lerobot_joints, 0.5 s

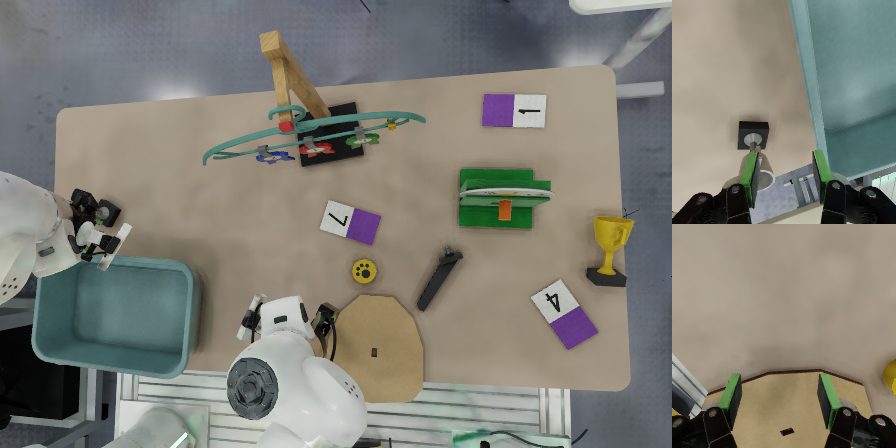R joints 44 -3 7 -137 -1 134 -8, 302 -26 41, 0 0 -100, 89 -46 0, 71. L joints -46 -6 38 -125 21 111 92, 486 418 130, -10 30 -95, -95 26 18, 50. Camera 467 -210 860, 5 19 -98, 1 -98 -19
{"right_j1.pos": 44.4, "right_j2.pos": -2.5, "right_j3.pos": 7.2, "right_j4.pos": -136.9, "right_j5.pos": -0.8, "right_j6.pos": 133.6, "right_j7.pos": -8.4, "right_grip.pos": 81, "left_j1.pos": -45.5, "left_j2.pos": -5.8, "left_j3.pos": 37.9, "left_j4.pos": -124.7, "left_j5.pos": 21.2, "left_j6.pos": 111.1, "left_j7.pos": 91.7, "left_grip.pos": 57}

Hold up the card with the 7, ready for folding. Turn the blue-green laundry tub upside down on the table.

{"right_j1.pos": 43.1, "right_j2.pos": -0.8, "right_j3.pos": 6.5, "right_j4.pos": -134.6, "right_j5.pos": -0.8, "right_j6.pos": 132.7, "right_j7.pos": 3.4, "right_grip.pos": 81, "left_j1.pos": -49.4, "left_j2.pos": -3.2, "left_j3.pos": 31.7, "left_j4.pos": -124.5, "left_j5.pos": 26.1, "left_j6.pos": 103.0, "left_j7.pos": 73.3, "left_grip.pos": 57}
